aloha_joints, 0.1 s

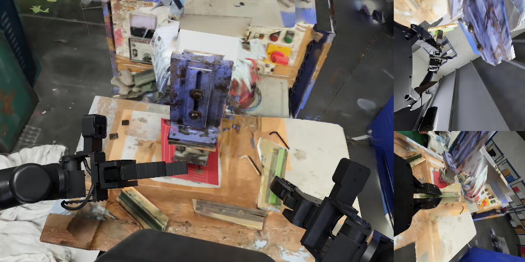R joints -37 -81 61 -143 -108 -4 -44, 437 -163 146, 75 31 -59, 5 -91 -42, 6. L joints -55 67 -83 -111 116 9 -59, 359 53 270, 4 -91 40, -56 31 77, 95. Camera 3 1 855, 61 4 -79, 15 -99 6
[-0.958, 1.167, -1.447, -1.931, 2.024, 0.155, -1.026, 0.90, -0.645, -1.406, 1.059, -2.496, -1.887, -0.071, -0.771, 0.06]

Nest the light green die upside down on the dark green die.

[-0.987, 0.994, -1.359, -1.738, 1.964, 0.294, -1.103, 0.93, -0.575, -1.432, 1.096, -2.553, -1.779, -0.221, -0.696, 0.00]
